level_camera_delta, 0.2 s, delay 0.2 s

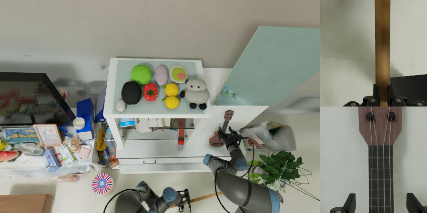R 558 1165 515, -3 32 95, 100 -2 3, 71. L 270 1432 40, 43 89 -14, 13 -21 -97, 13. Camera 1774, 7 86 50, 100 -8 0

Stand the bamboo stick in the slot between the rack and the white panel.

R495510482484509517499 L500500500500500500487
